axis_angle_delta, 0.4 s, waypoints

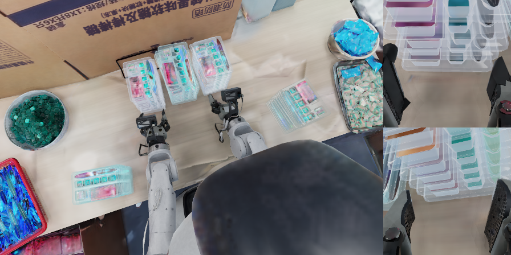R 462 -138 61, 94 9 -34, 0 -97 -26, 64. L 465 126 52, 94 -8 -33, -9 -100 0, 71. Camera 193 54 1024, 18 -6 -98, -31 -95 0

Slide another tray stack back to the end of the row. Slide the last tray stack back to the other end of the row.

right position: -9.9 -3.2 -0.1; rotation: -0.67 0.07 0.74 6.6; gripper: 6.3
left position: -8.2 1.6 -0.1; rotation: 0.32 0.45 -0.83 0.7; gripper: 6.5
